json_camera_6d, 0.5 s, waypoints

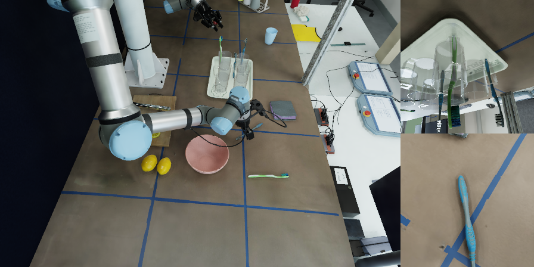R 219 -8 1158, 22 46 86, 44 74 -51, 88. L 111 -630 1376, 63 77 4, 72 -61 34, 42. Camera 985, 1 -57 -82
{"right": {"position": [0.219, -0.008, 1.158], "rotation": [0.871, -0.490, 0.035, 0.438, 0.743, -0.506], "gripper": 0.088}, "left": {"position": [0.111, -0.630, 1.376], "rotation": [-0.285, 0.187, 0.940, 0.720, -0.606, 0.339], "gripper": 0.042}}

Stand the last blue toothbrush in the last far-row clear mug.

{"right": {"position": [0.219, -0.009, 1.159], "rotation": [0.870, -0.492, 0.034, 0.440, 0.742, -0.505], "gripper": 0.047}, "left": {"position": [0.111, -0.630, 1.377], "rotation": [-0.286, 0.187, 0.940, 0.718, -0.607, 0.339], "gripper": 0.042}}
